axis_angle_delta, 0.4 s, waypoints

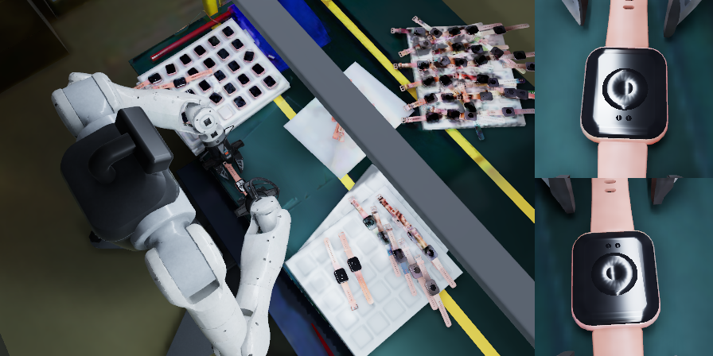R 226 -29 13, 3 56 -83, 100 -6 0, 39. L 226 69 14, 1 -56 -83, -100 -2 0, 38. Camera 90 -350 1278, 16 26 -95, 83 -56 -1

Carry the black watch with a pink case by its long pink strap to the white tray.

right position: -0.2 0.1 -0.4; rotation: -0.16 -0.12 0.98 1.0; gripper: 4.0
left position: -0.1 -0.2 0.6; rotation: -0.74 0.06 -0.67 0.5; gripper: 4.0
